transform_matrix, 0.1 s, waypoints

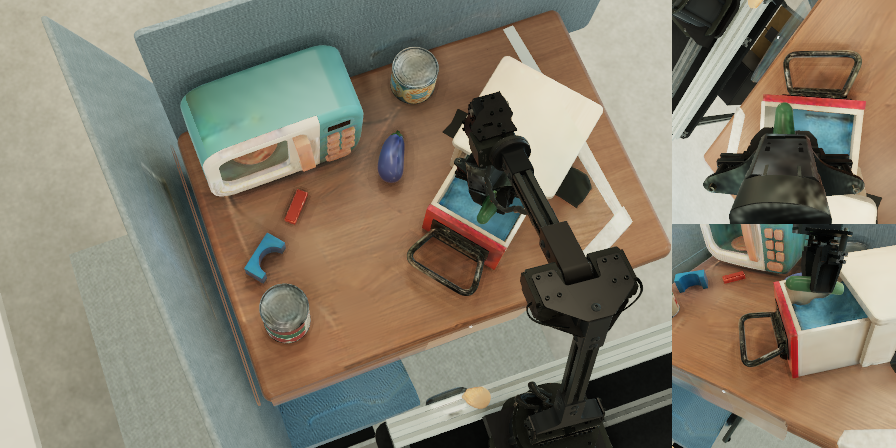R 286 -21 119, -45 -4 -89, 66 66 -36, 20. Camera -16 285 1266, 28 -9 -96, -30 -95 0
matrix: -0.604 0.660 -0.447 0.286 0.752 0.658 -0.045 -0.021 0.265 -0.363 -0.893 0.119; gripper: 0.020

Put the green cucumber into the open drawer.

matrix: -0.629 0.635 -0.449 0.287 0.728 0.683 -0.053 -0.027 0.273 -0.361 -0.892 0.112; gripper: 0.000
